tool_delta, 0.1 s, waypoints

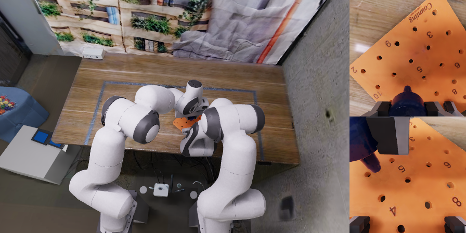R 159 1201 546, -7 90 43, 98 0 18, 78. L 120 1139 591, 2 99 -16, 99 1 16, 33. Camera 1222, 1 88 47, 100 -2 0

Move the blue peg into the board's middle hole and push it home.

R496500503500498501500 L505520513499499497494
